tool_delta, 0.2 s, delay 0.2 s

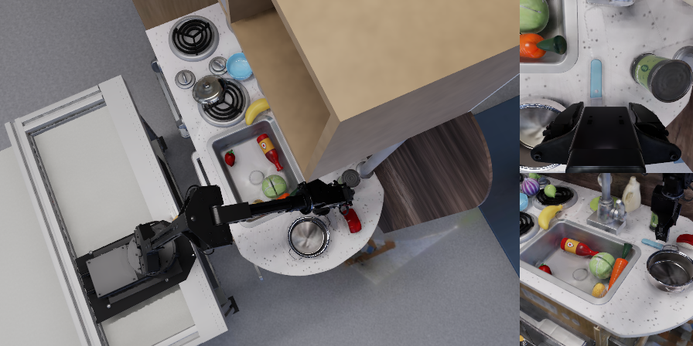R 171 937 147, 15 99 6, 89 -16 44, 49. Camera 1060, 0 97 23, 100 0 0

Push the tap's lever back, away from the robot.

R543481486481503495451
